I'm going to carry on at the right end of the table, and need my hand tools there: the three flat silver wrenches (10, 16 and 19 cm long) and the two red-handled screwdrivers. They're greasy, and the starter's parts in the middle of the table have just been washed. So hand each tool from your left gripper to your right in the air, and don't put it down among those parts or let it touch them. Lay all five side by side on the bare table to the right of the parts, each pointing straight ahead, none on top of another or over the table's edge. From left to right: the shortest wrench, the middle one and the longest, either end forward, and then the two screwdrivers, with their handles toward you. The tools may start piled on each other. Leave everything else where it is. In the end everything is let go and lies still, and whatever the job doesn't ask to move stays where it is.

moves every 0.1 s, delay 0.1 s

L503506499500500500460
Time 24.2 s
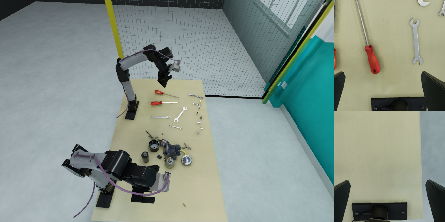C550 R485690297547588496489501401087 L503690473549587493488499401087

L506513498500500500460
L516529495498495502464
L522540492495490504485
L527547488492481510492
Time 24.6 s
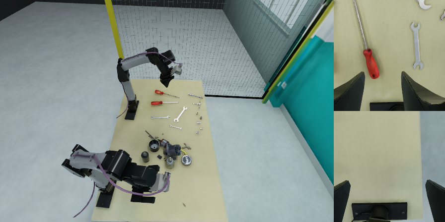C550 R485690297547588496489501401087 L508699472548587493491497400034

L531551487489474515500
L533550487488467517500
L533547487488464517500
L533542488491462515500
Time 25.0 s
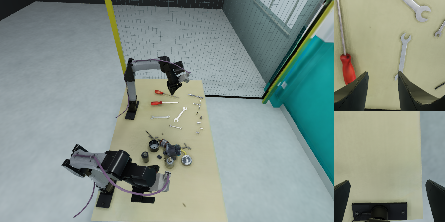C550 R485690297547588496489501401087 L516716469532594494515489402034

L537537488493461513500
L537537489495460512500
L535540490496460513500
L532546491498461513500
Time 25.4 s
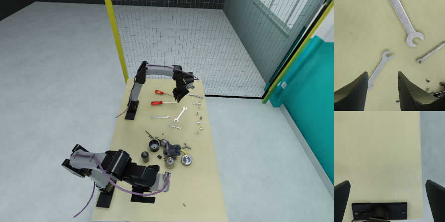C550 R485690297547588496489501401087 L526732466515599496553489416034

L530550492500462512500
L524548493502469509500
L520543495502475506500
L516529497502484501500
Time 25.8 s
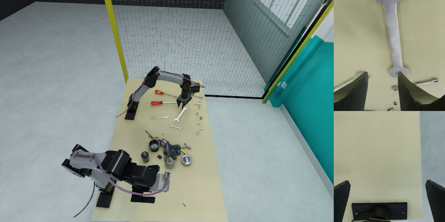C550 R485690297547588496489501401087 L532751464498600498579501439033

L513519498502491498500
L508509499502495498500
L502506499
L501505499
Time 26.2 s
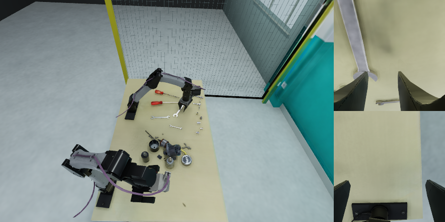C550 R485690297547588496489501401087 L535756464499600499585501448033

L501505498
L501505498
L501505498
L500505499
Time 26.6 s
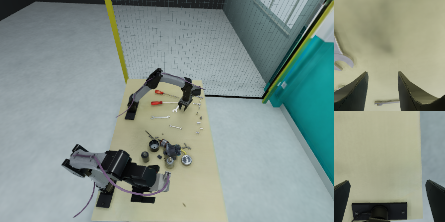C550 R485690297547588496489501401087 L535756464499600500586501448033

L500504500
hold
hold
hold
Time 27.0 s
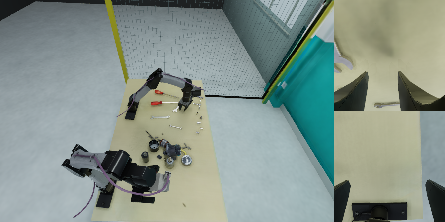C550 R485690297547588496489501401087 L535757463498600500586502448033

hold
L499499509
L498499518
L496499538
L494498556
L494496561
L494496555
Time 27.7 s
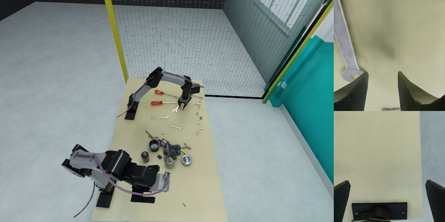C550 R485690297547588496489501401087 L534758474497600500587502451033

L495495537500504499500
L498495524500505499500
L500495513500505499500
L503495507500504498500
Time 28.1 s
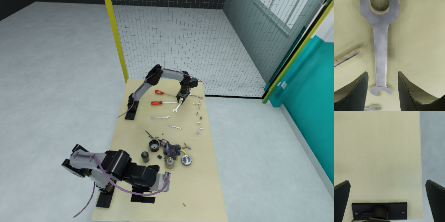C550 R485690297547588496489501401087 L532758486497600500587503451033

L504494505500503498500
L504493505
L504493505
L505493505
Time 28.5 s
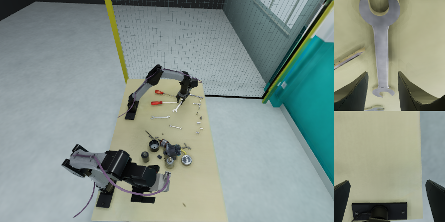C550 R485690297547588496489501401087 L532759486497600500586503449033

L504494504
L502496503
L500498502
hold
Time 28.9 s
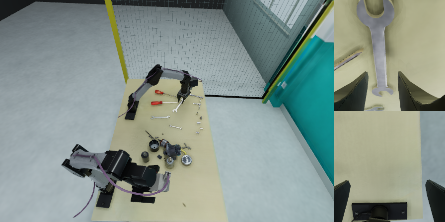C550 R485690297547588496489501401087 L533757487499600501585501448033

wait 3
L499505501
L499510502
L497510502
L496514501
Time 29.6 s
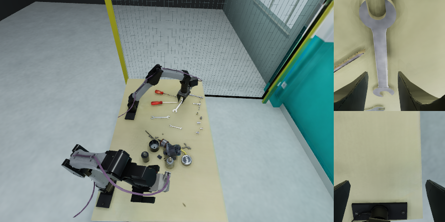C550 R485690297547588496489501401087 L534757488500600501585500448033

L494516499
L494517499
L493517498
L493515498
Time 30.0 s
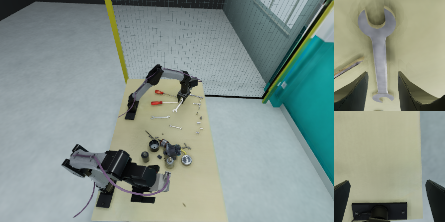C550 R485690297547588496489501401087 L534760489500600501585500448033

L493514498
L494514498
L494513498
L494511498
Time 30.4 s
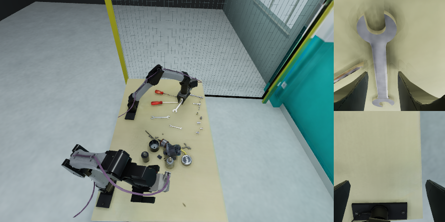C550 R485690297547588496489501401087 L534761489500600501585500448033

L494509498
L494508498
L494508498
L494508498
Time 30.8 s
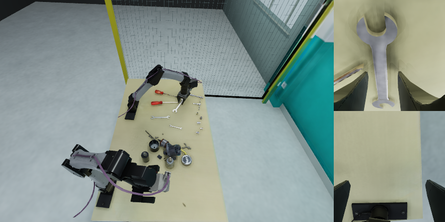C550 R485690297547588496489501401087 L533763488499600501585501448033

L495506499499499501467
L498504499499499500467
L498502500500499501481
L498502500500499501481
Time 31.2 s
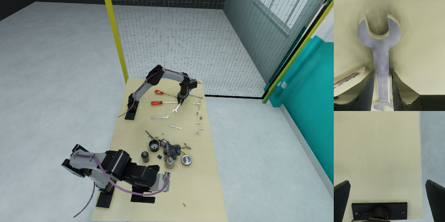C550 R485690297547588496489501401087 L533764488499600500585501448020

L498502500500499500481
L498502500
L498502500
L498502500
L498502500
L498502500
L498502500
L498502500
L498502500
R503501505501500499468 L498494500
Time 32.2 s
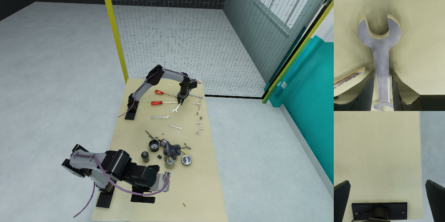C550 R485690297547588496489501401087 L533764488499600500585501448020

R506502509501500499468 L498486499
R519505518505499495482 L505467490498501496490
R531507527509499492500 L513448481496503490490
R538509534514498490500 L532437464491506478490
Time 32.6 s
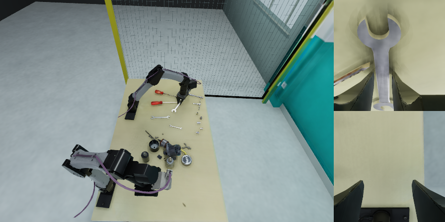C550 R489691299551586497491502400055 L531763488496600499585503448020

R541509541519497489500 L545429449487509469490
R541509545522495489500 L548427433483513465490
R539509549524493489500 L544430425481516465490
R535506553526491490500 L533435422479518467490
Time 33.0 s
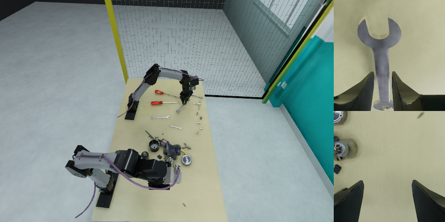C550 R504693309564576511496517402055 L543750475521597488578476442020

R532505555527490491500 L522439421478519471490
R527503557527487492500 L512439420478522472490
R522503558527486494500 L506436419478523472490
R515502559527483495500 L496432419478525473490
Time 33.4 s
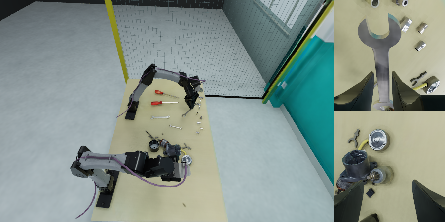C550 R518694324573560533510539408055 L554739454545582466554444437020

R510501560527481495500 L488430420478527473490
R501500559526479496500 L479429423478529474490
R495501559525477498500 L471430425478530475490
R487501557524475499500 L461431429479531475490
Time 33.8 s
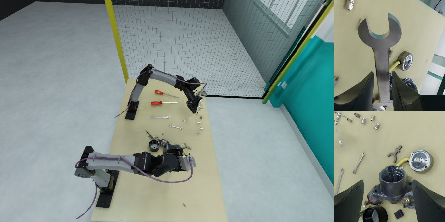C550 R524694340571540558531556423055 L555726432554560440520422440020

R481502555523474500500 L453432431480533475490
R473505552521472502500 L443434437481534476490
R467506550519471503500 L438436441482535476490
R461508546516470504500 L430441448484535477490
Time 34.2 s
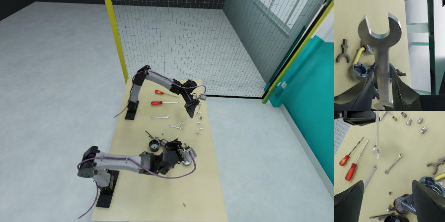C550 R522693356557519580553566447055 L546713412545533417482413455020

R456510543514469504500 L425444452485536477490
R453512539511469504500 L421450459486536477490
R451515537509469505500 L419454465487535476490
R457514534506474505500 L424462473489531480490
